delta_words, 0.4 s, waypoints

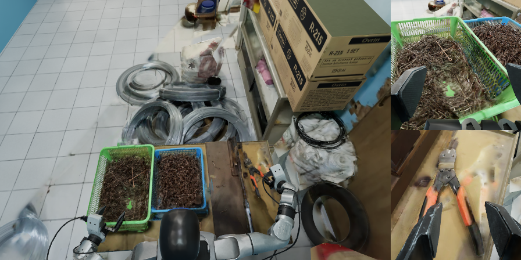R 318 1012 431, -27 65 71, 92 -4 39, 44. L -348 906 243, 30 28 91, 95 -6 -30, 82. Camera 1057, -2 82 57, 100 3 0

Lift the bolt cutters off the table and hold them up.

R right 12 down 10 near 10 tipnear 2 tipright 1 open 1 L right 0
